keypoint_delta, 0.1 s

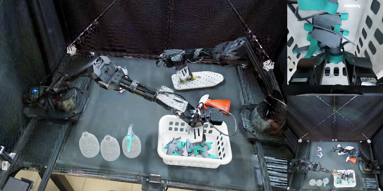R 253 859 893, 66 74 10, -16 1 99, 19. L 242 830 500, 50 86 -5, 9 1 100, 26. Camera 900, 0 75 66, 100 0 0

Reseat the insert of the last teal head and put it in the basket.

R502501501500497518507497480 L498499498499499472503500525
